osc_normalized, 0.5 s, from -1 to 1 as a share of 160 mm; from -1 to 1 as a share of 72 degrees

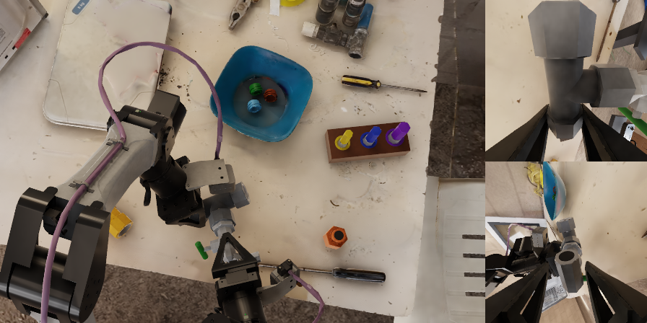R 208 45 111, 82 36 -44, -42 -14 -90, 52. L 268 114 48, -30 -45 -84, -81 -34 47, 40. Camera 142 12 990, 23 4 -97, 17 -99 0

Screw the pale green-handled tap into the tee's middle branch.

[-0.218, -0.097, 0.126, -0.082, -0.038, 0.047, -0.17, -0.002, 0.000, -0.001, 0.000, 0.000, 0.000, 1.00]
